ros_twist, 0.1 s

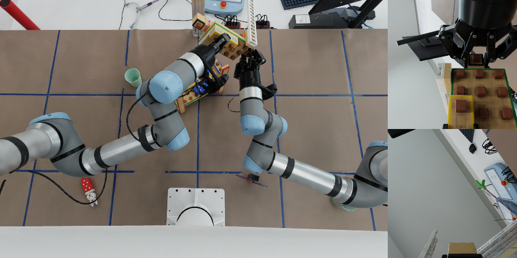R 632 -192 348, 99 -1 -13, -10 56 -82, 37. L 594 -90 461, 73 -55 -41, -8 53 -84, 32. Camera 143 -10 1103, 24 2 -97, 1 -100 -2

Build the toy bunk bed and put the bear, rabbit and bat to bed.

right_twist: {linear: {x: -0.038, y: 0.000, z: 0.011}, angular: {x: 0.00, y: 0.00, z: 0.00}}
right_gripper: {position: 0.047}
left_twist: {linear: {x: 0.000, y: 0.000, z: 0.000}, angular: {x: 0.00, y: 0.00, z: 0.00}}
left_gripper: {position: 0.000}
